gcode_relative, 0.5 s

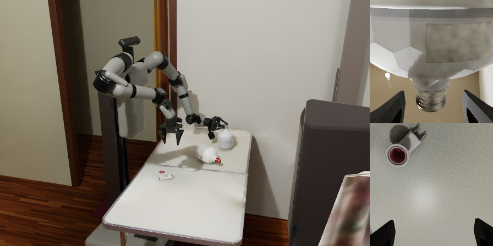R 312 -189 233, 3 -2 -100, 100 0 3, 69. L 461 318 165, 98 -21 2, 21 98 2, 50. Camera 922 -1650 914, -32 88 -34, 94 35 0

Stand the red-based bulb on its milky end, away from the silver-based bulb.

T1 G91 G1 X-6.9 Y0.6 Z-7.9 A-0.1 B0.6 C6.1 S70.1
T2 G91 G1 X-17.7 Y-0.8 Z19.3 A1.0 B3.7 C-0.2 S49.3
